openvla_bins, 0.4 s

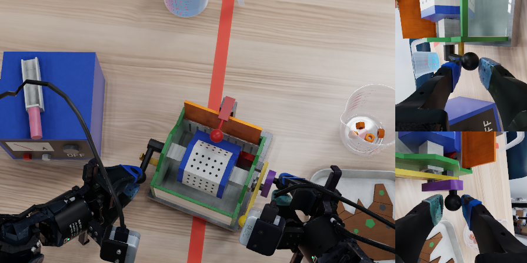R 112 71 834, -33 -52 79, 27 -85 -45, 19. L -86 65 879, 68 -39 62, -20 72 67, 20. Camera 913, 0 -33 -94

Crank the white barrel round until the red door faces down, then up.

123 140 127 128 128 128 45 128 128 128 128 128 128 45
